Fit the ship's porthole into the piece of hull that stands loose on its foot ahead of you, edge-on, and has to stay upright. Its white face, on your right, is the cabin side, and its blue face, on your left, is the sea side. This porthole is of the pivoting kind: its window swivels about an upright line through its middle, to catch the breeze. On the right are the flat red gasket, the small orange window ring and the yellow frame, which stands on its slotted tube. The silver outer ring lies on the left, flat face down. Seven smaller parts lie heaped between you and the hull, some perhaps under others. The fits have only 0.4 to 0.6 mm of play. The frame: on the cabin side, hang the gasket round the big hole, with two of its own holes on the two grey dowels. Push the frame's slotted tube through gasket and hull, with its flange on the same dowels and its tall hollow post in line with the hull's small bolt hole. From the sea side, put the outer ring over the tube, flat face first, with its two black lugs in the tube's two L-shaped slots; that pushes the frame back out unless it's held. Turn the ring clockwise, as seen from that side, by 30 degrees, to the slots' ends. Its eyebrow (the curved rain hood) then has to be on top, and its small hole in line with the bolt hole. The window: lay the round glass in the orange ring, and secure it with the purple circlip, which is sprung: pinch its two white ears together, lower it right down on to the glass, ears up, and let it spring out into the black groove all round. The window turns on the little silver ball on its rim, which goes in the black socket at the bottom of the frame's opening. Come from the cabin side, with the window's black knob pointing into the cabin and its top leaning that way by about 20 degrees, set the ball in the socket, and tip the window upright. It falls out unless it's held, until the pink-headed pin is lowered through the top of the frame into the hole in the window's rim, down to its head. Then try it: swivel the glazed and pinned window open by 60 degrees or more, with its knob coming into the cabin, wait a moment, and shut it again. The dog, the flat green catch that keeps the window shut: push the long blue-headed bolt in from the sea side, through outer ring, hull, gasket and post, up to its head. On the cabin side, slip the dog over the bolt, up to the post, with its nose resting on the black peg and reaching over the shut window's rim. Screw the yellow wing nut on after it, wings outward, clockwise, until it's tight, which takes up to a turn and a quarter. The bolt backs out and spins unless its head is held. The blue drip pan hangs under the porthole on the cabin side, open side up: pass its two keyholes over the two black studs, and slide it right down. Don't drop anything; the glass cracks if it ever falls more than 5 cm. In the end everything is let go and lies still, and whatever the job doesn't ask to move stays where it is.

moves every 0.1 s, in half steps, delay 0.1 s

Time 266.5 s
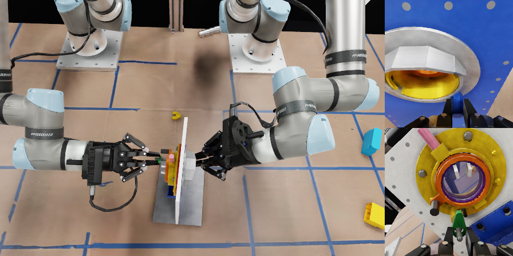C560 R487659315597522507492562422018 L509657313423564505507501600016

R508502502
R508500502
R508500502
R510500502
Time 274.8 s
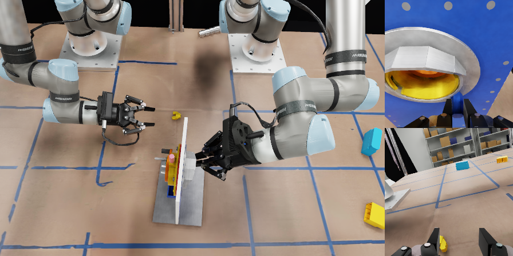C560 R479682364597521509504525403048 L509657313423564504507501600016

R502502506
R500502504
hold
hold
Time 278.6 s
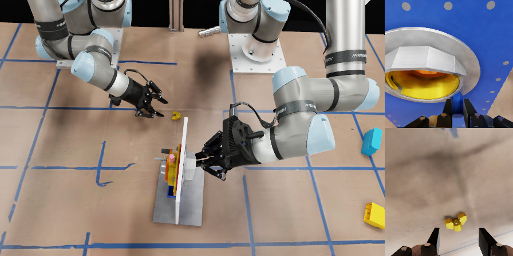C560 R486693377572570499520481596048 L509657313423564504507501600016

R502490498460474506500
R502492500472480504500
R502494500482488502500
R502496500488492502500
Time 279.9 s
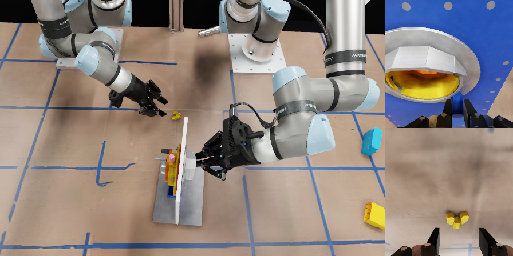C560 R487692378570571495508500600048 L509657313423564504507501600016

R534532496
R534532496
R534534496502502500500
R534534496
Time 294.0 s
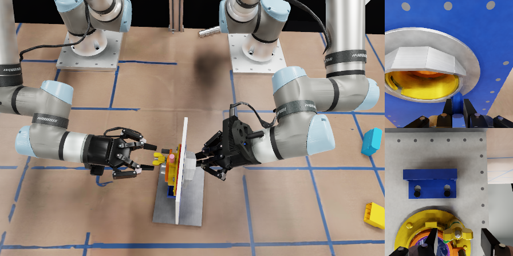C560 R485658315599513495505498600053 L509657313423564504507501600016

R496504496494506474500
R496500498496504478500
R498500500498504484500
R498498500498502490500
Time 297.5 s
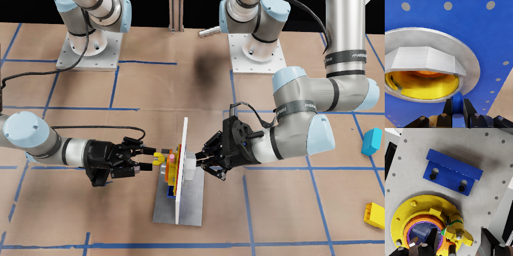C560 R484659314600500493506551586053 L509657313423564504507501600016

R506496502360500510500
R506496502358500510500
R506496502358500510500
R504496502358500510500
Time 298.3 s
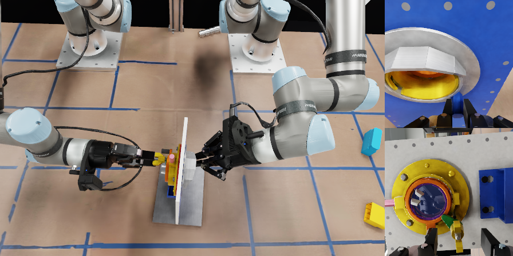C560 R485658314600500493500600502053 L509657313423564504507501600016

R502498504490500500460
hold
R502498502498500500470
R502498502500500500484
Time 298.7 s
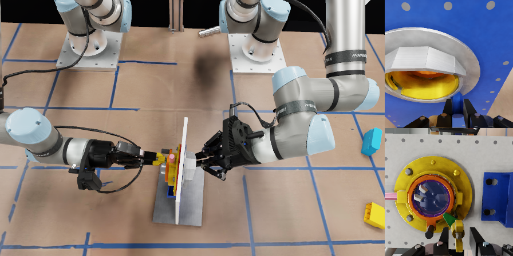C560 R485658315600500493500600497013 L509657313423564504507501600016

hold
hold
hold
hold
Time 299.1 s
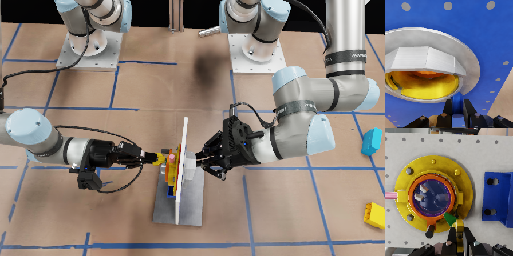C560 R485658315600500493500600497011 L509657313423564504507501600016

hold
R502500500
R504500500
R504500498
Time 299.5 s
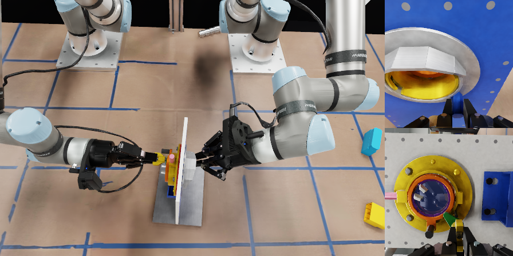C560 R485658315600500493500600498011 L509657313423564504507501600016

R506500498
R506500500
R506500500
R506500500534500498500
R506500500570500494500
R506500500602500492500
R506502500626498490500
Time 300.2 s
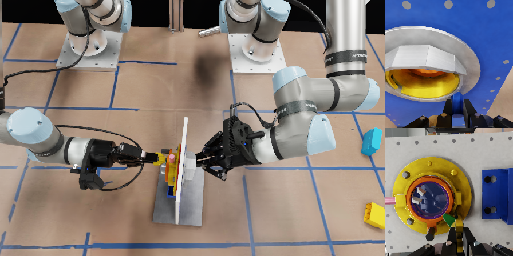C560 R486657315600500492501599515011 L510657312423564504507501600016

R506502500636498490500 L496498500
R506502500642498490500 L496498500
R504502500644498490500 L496498500
R504502500646498490500 L496498500
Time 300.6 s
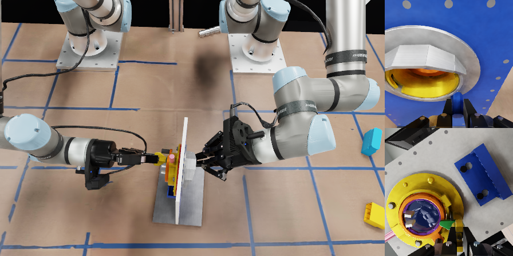C560 R486658314600499492505575566011 L510657312423564504507501600016

R504502500646498490500 L496498500
R504502500646498490500 L496498500
R504502500648498490500 L496498500
R504502500648498490500 L496498500
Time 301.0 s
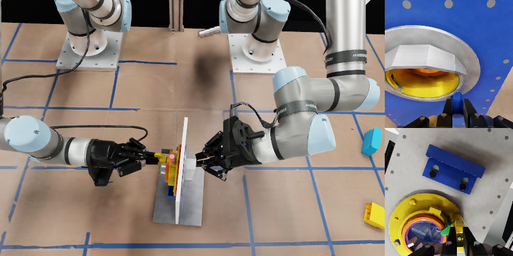C560 R486658314600499493507524597011 L510657312423564504507501600016

R504502500648498490500 L496498500
R504502500646498490500 L496498500
R504502500646498490500 L496498500
R504502500646498490500 L496498500
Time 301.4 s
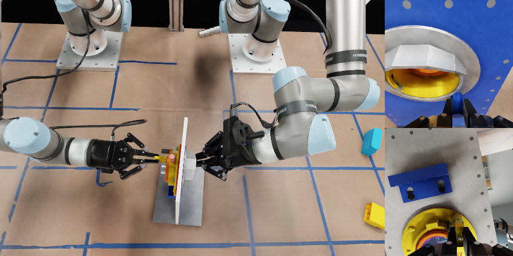C560 R486658314600499493506463593011 L510657312423564504507501600016

R504502500646498490500 L496498500
R504502500646498490500 L496498500
R504502500646498490500 L496498500
R504502500648498490500 L496498500
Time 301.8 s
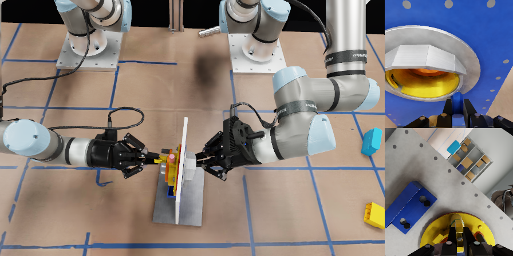C560 R486658314600499493503416555011 L510657312423564504507501600016

R504502500648498490500 L496498500
R504504500648498490500 L496498500
R502504500646498490500 L496498500
R502502502646498490500 L496498500
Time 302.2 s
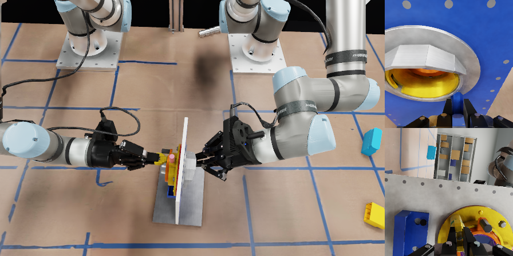C560 R487658314600499492498400496011 L510657312423564504507501600016

R502502500646498492500 L496498500
R502502500646498490500 L496498500
R502502500646498490500 L496498500
R502502502646498490500
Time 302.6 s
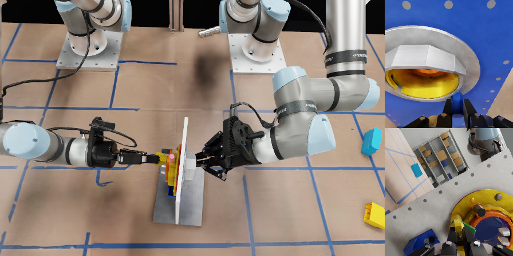C560 R487658315600499492494421439011 L510657313423564504507501600016

R502500502646498490500
R502500502648498490500
R502500500648498490500
R502502500648498490500
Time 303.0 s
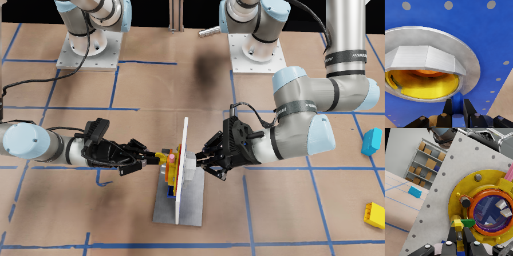C560 R487658315600499492492470405011 L510657313423564505507501600016

R502502500646498490500
R502502500646498490500
R502502500646498490500
R502502500646496490500
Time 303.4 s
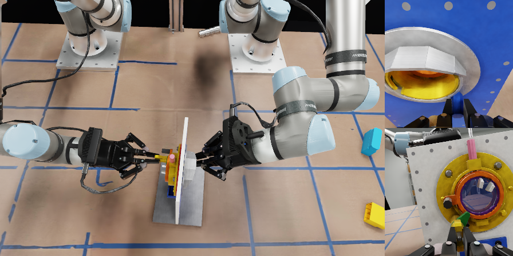C560 R487657315600499492493531405011 L509657313423564505507501600016

R502502500646496490500
R502502498646496490500
R502502498612498494500
R502502498576498496500
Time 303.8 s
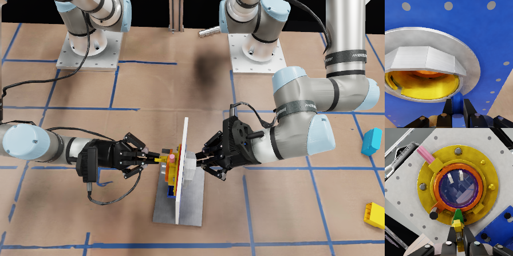C560 R487657315600499493497580440011 L509657313423564504507501600016

R502502498544500500500
R502502500522500500500
R502502500510500502500
hold
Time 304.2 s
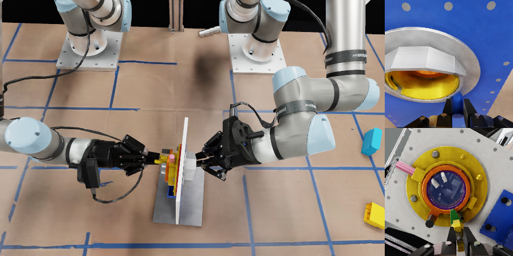C560 R487658315600499493497589455012 L509657312423564504507501600016

hold
R502502500522500500500
R500502498544500498500
R500502498564500496500
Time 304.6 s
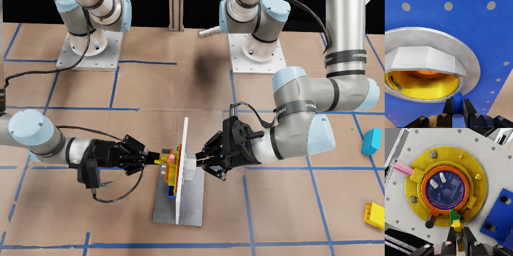C560 R487658315600500493497591459012 L509657312423564504507501600016

R500502498578500494500
R500502498564500496500
R500502498546500496500
R500502498526500498500
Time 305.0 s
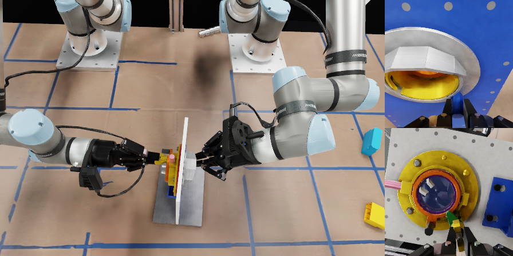C560 R487657315600500493499599487012 L509657312423564504507501600016

R500502498514500500500
R500502498506500500500
hold
hold
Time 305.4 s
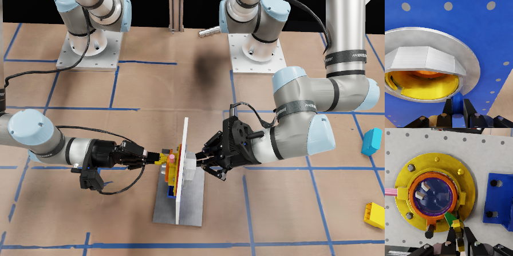C560 R487658315600500493500600492012 L509657312423564504507501600016

hold
R500502498522500498500
R500502498544500496500
R500502498564500496500
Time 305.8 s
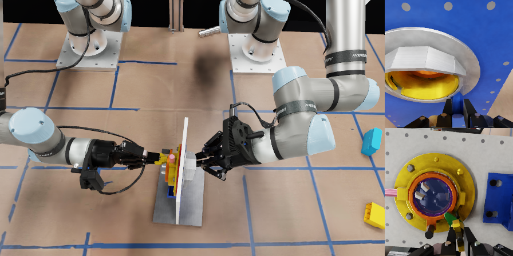C560 R487657315600500493500600496012 L509657312423564504507501600016

R500502498578500494500
R500502498564500496500
R500502498546500498500
R500502498528500498500
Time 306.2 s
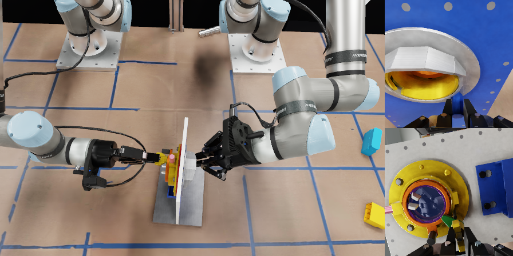C560 R487658315600500493502597524014 L509657312423564504507501600016

R502502498514500500500
R502502498506500500500
hold
hold
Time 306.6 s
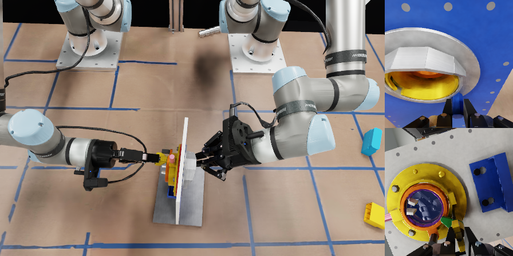C560 R487658314600500493502595530014 L509657312423564504507501600016

hold
hold
R500502500500502500523 L500500500500500500515
R500502500500502500523 L500500500500500500515
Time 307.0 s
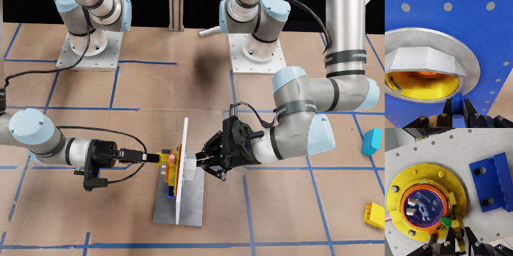C560 R487658314600500493502595530014 L509657312423564504507501600016

R500502500500502500523 L500500502500500500515
R500502500500500500523 L498500502500500502515
R500500500500500500513 L500500502500500500514
hold
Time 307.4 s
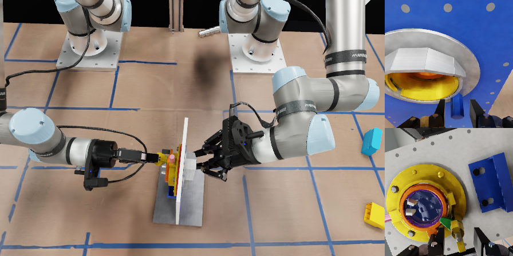C560 R487658314600500493502595530037 L509657312423564504507501600031

R488496500 L510494500
R478494502 L520486498
R468492502 L526480498
R464490502 L532476496
R462490502 L532474496
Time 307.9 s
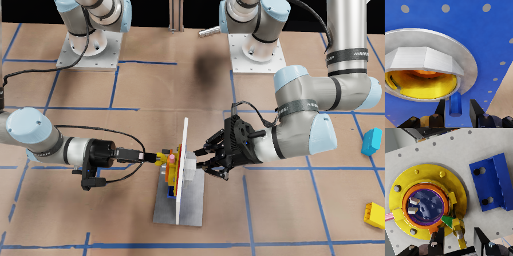C560 R484657315600500493502595530037 L511656313423564505507501600031

R464492502 L530474496
R470492502 L524478496
R470488502 L526476496
R468484502 L530474496
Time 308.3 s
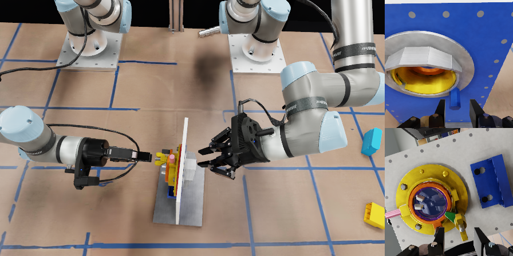C560 R480656315600500493502595530037 L514653313423564505507501600031

R464478504 L534472494
R460476504 L536470494
R460472504 L538468494
R466478502 L532472496
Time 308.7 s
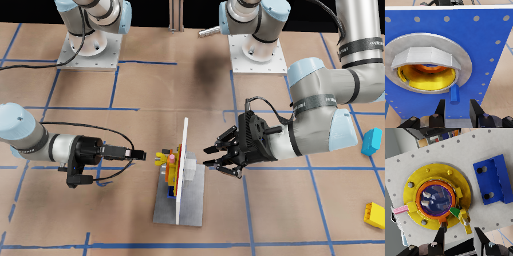C560 R476653315600500493502595530037 L518650312423564505507501600031

R476484502 L524480496
R484490500 L516486498
R492494500 L510492498
R494496500 L506494498
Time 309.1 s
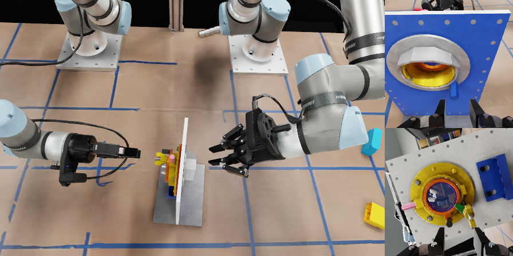C560 R474652315600500493502595530037 L520648312423564505507501600031

L504496498
L504496496
L502498496
L502498498
hold
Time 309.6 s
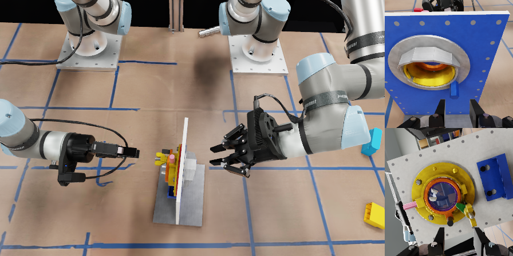C560 R473651315600500493502595530037 L521648312423564504507501600031

hold
hold
hold
hold
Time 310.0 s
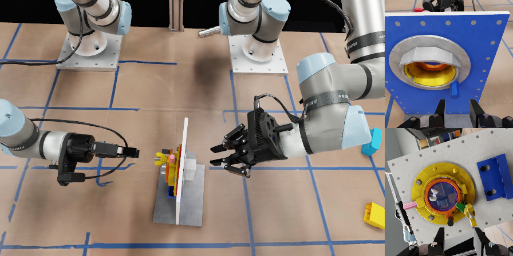C560 R473651315600500493502595530037 L521648312423564504507501600031

hold
hold
hold
hold
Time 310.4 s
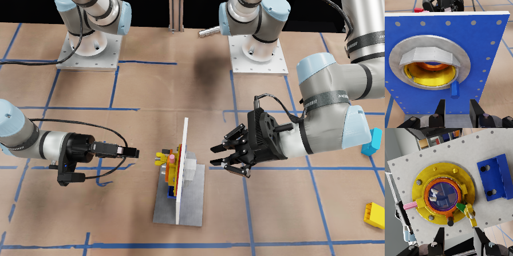C560 R473651315600500493502595530037 L521647312423564504507501600031

hold
hold
hold
hold
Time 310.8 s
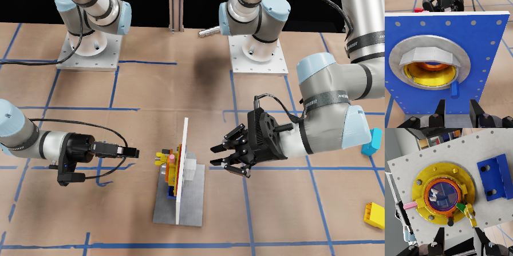C560 R473651315600500493502595530037 L521648312423564504507501600031

done
